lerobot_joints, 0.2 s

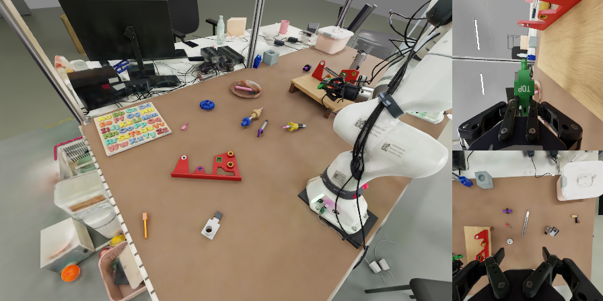R joints 0 1 3 -83 -1 86 7, 557 -487 485, 0 -4 -100, -4 -100 4, 88. L joints -88 24 13 -131 91 107 -66, 371 77 171, 98 9 -18, -17 -7 -98, 25. Camera 4 1086 669, 47 -45 -76, -62 -78 7
{"right_j1.pos": 0.5, "right_j2.pos": 0.8, "right_j3.pos": 2.8, "right_j4.pos": -83.1, "right_j5.pos": -1.4, "right_j6.pos": 85.6, "right_j7.pos": 7.3, "right_grip.pos": 100, "left_j1.pos": -88.2, "left_j2.pos": 23.9, "left_j3.pos": 12.7, "left_j4.pos": -130.6, "left_j5.pos": 90.6, "left_j6.pos": 106.7, "left_j7.pos": -65.8, "left_grip.pos": 28}

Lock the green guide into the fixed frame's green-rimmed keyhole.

{"right_j1.pos": 0.5, "right_j2.pos": 0.8, "right_j3.pos": 2.8, "right_j4.pos": -83.1, "right_j5.pos": -1.4, "right_j6.pos": 85.6, "right_j7.pos": 7.3, "right_grip.pos": 100, "left_j1.pos": -92.0, "left_j2.pos": 30.3, "left_j3.pos": 15.6, "left_j4.pos": -127.2, "left_j5.pos": 100.2, "left_j6.pos": 104.5, "left_j7.pos": -68.0, "left_grip.pos": 0}
